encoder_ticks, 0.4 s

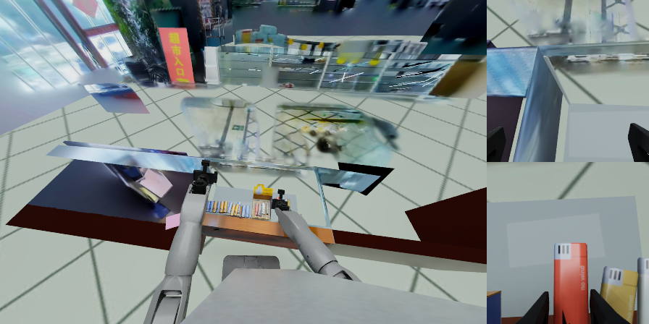R joints 0 -13 26 66 -40 -22 -28, 503 -181 17, 54 -9 -84, -17 -99 0, 29. L joints -6 10 0 -97 0 39 0, 596 293 277, 79 9 -61, -2 -99 -17, 89. Torso joints -30. Base. Camera 160 60 1003, 58 1 -81, 1 -100 -1
2048,1903,2343,2799,1597,1798,1730,29,1982,2158,2042,947,2048,2494,2044,89,-30,0,0,2048

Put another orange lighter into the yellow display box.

2048,1904,2343,2801,1599,1802,1729,0,1982,2158,2042,947,2048,2494,2044,89,-30,0,0,2048
